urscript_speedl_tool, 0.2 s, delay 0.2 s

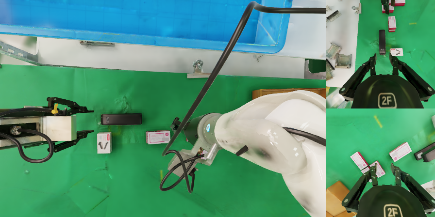R 118 638 -83, -8 98 -15, -85 1 53, 49. L -142 583 -40, 53 85 0, 1 0 -100, 46. Camera 679, 9 100 -1, 100 -9 0

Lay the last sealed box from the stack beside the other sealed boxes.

speedl(in_tool([0.035, 0.024, -0.006, -0.12, 0.03, 0.68]), a=5) # right
rq_move(122) # right
speedl(in_tool([0.000, 0.000, 0.000, 0.00, 0.00, 0.00]), a=5) # left
rq_move(132) # left
